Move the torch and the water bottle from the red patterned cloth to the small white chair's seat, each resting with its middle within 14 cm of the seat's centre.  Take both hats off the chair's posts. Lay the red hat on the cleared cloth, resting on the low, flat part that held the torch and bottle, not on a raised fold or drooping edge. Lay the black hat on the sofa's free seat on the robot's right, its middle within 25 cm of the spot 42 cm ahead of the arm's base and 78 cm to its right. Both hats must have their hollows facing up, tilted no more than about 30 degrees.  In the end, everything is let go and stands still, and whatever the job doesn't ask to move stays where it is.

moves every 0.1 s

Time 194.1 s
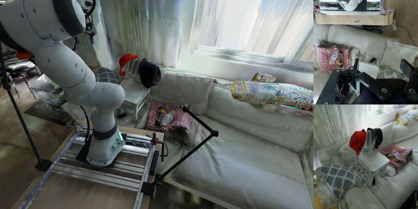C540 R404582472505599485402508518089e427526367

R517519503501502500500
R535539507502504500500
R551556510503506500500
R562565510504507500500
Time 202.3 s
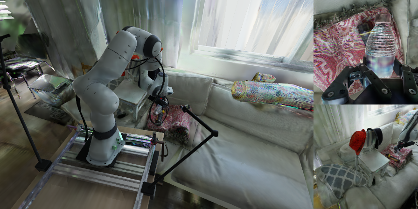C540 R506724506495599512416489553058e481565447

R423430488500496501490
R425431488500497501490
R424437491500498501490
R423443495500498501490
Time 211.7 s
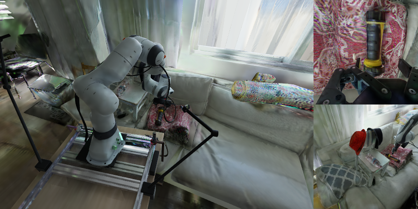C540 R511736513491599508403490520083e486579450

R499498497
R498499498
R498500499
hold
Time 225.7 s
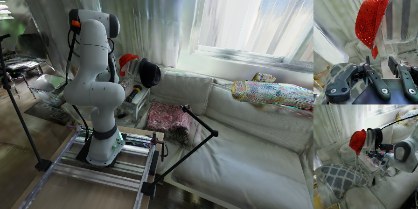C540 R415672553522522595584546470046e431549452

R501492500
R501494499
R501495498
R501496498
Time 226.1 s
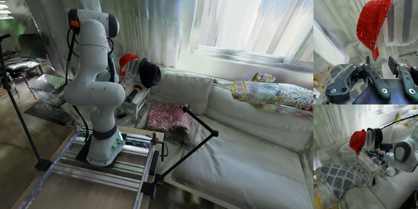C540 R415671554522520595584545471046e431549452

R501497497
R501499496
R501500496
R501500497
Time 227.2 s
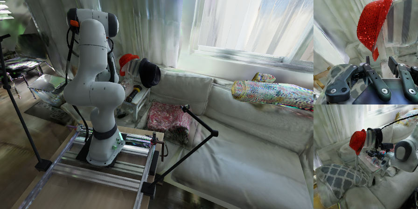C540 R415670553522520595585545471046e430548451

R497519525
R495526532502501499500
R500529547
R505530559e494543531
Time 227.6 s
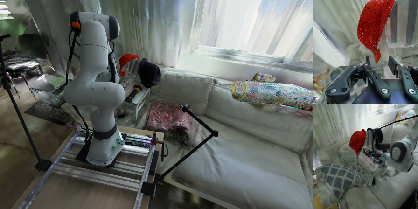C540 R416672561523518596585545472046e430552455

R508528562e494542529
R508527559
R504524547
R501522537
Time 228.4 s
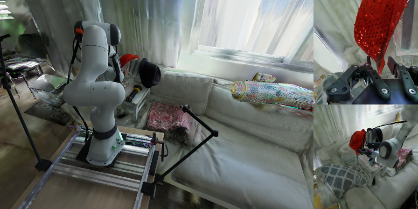C540 R419676578523516596585544472038e428562462

R497513506498500501460
R498514506498501501467
R499513505498501501477
R499510504499501501487
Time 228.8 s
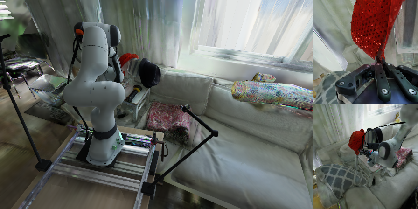C540 R419678579523517596585544472006e428564462

R499506502499501500495
R500505499499501500495
R501504497498501500495
R502504496
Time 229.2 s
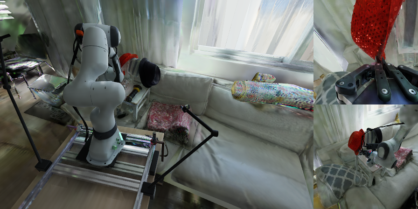C540 R418679581523517596585545472005e428565463

R502504496
R502504496
R502504496
R497493499
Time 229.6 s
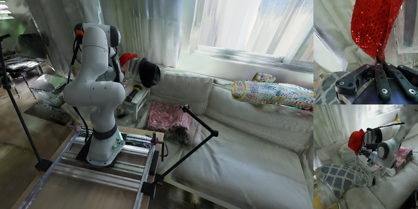C540 R418679581523517596585544471005e428565463

R493482502
R485470501499499500495
R478459499499497498495
R468446492500494495495e488462474
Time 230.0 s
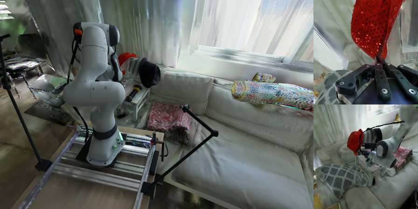C540 R414676581522521595585544471005e426562461

R461437486500492493495e487454467
R458432478499491492495
R458431472499490491495
R461431469499490490495
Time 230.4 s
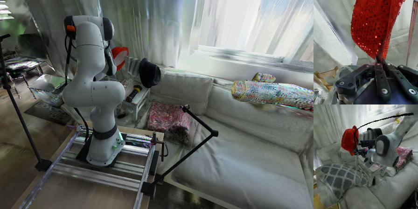C540 R399663578514522596590538478005e422554454

R463432468499491490495
R478447474500494492495
R490461480502496494495
R502475486502498496495
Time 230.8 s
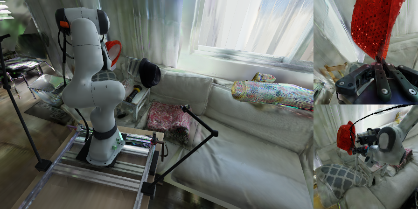C540 R390652573509524597593533483006e421545447

R507484490502500497495
R507486493502500497495
R507484495503500498495
R506483496503500498495
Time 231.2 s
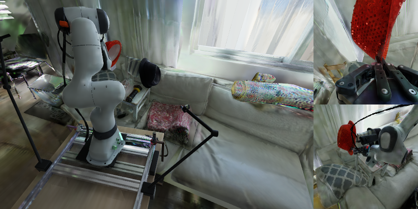C540 R391651572509524597593531483006e421544446

R505485496503500499495
R502490497
R499495498
R498500500
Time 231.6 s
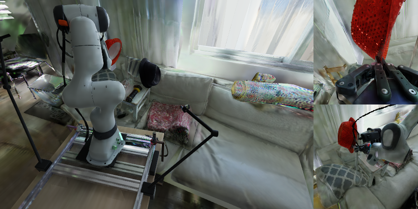C540 R392647571510522597594531484006e422542443

R498502501
R498503502
R499502503
R499502503
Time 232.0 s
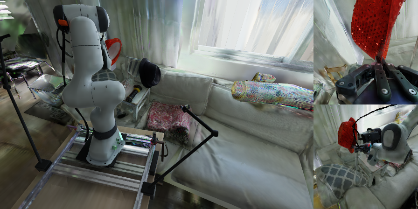C540 R392647570510521597594531484006e422542443

R499503503
R499503503
R498503503
R498503503
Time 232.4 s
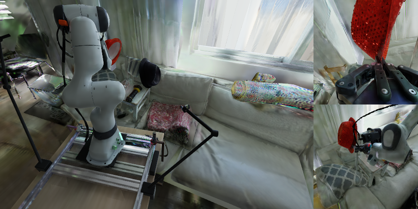C540 R392648570509521597594531484005e422542443

R498502503
R499501503
R499501503
R499500503
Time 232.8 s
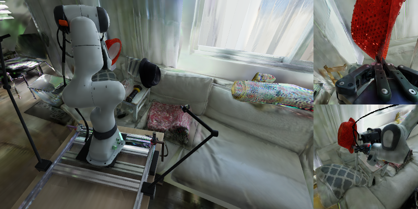C540 R392648571509521597594531484005e422542444

hold
hold
hold
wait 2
R503497472497500497495
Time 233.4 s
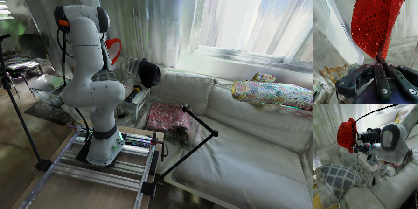C540 R392648571509521597594531484005e422542443

R506493446495499493495
R510489420493499490495
R514481403492499488495
R521478397491500486495
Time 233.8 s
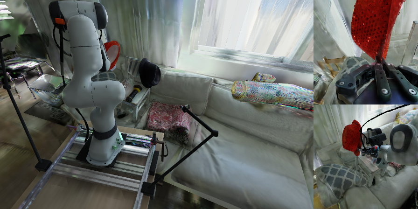C540 R392649555508527596596524485005e423536436

R526478396491501484495
R537489402489501481495
R545499409487501478495
R557513420484501474495
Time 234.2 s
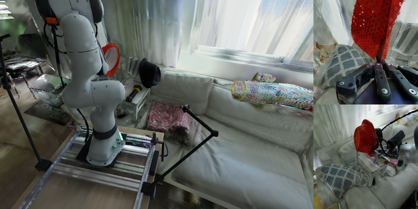C540 R400649531513535593599505484006e425527419

R564523429482501471495
R571531437480501469495
R574535442479502468495
R575538444479502467495
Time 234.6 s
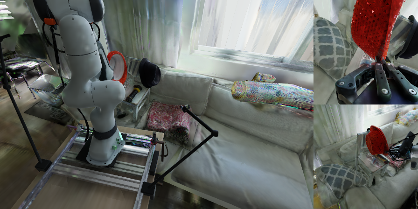C540 R419659515525545586595473487005e428525414

R573538445479501467495
R573539446479501467495
R573541447479501466495
R574543449478502466495
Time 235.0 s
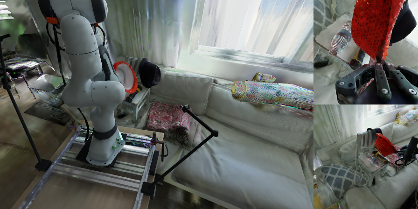C540 R438671501539550577582443496006e430527419

R574545450478502466495
R577545456477502467495
R580544461477501468495
R584543469476501469495
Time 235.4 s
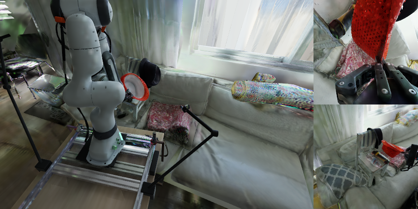C540 R460683490555549567560421509005e431533432

R586541478476500471495
R588540487476499472495
R590540491475499473495
R590541493475499473495
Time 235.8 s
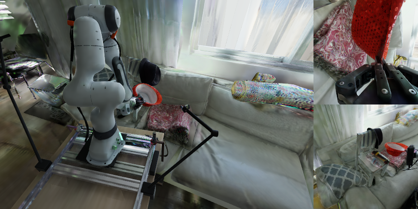C540 R484693485568546557538412527005e435544447

R588541494475498474495
R578545499478498476495
R570547503480498479495
R554553512484498484495
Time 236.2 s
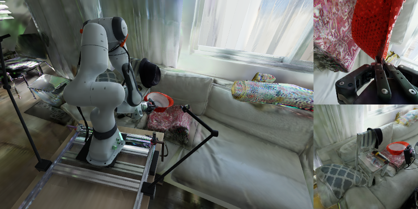C540 R506705486577541549519412544005e439560460

R542557519488498487495
R530560527491499491495
R523562530494500493495
R516555521495501495495
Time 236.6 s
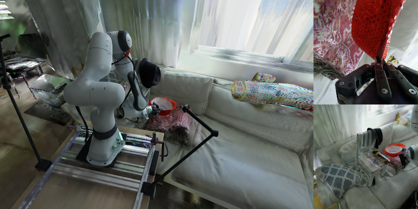C540 R513721494578539550512414549006e442578468

R511548510496502497495
R509538500496503497495
R508530496496504497495
R508521495497504497495
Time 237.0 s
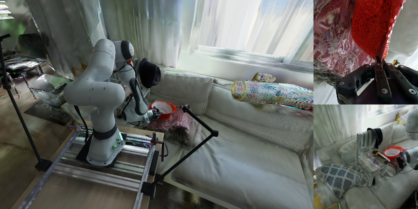C540 R513733497577539550511414550006e443590472

R508515495497503497495
R508508495497503497495
R507503495497503497495
R506502495497503498495
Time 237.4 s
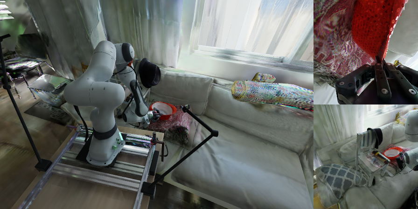C540 R514736497578539550511414550006e443593472

R506501495497503498495
R506501495497503498495
R506501495497503498495
R505501495497503498495
R505502495497502498495
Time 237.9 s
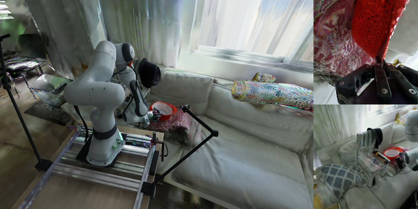C540 R515736497579538548511414550006e443593472

R504502495497501499495
R503502495
R502501495
R501501496
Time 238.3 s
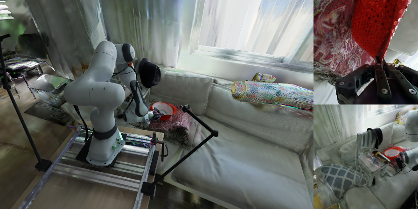C540 R515736497580538547510414551006e444594472

R500501496
R500501496
R500501496
R500500497
R499500497
R499500497
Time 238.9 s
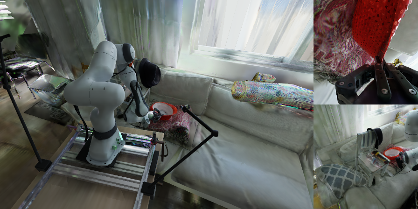C540 R516736496580538547511415551006e444594472

R485492490501501500535
R471483484502501501535
R459469483508502503532
R451452493515501504523
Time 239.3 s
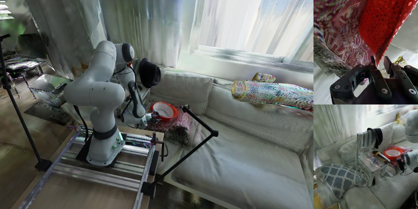C540 R511737489581541543514416553031e442592472

R450431506526503507513
R451417513533505509500
R453408520539507512500
R455404524542509513500
